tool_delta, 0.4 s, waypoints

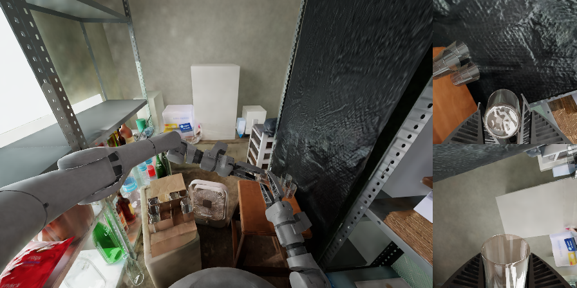R 206 454 496, -17 -30 94, -27 93 25, 54. L 169 437 497, 95 29 -10, 22 -87 -44, 59. Base. Camera 621, 0 50 86, 100 0 0

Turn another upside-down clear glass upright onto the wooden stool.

R530509488484502477489 L500501456501499500502 B500500500
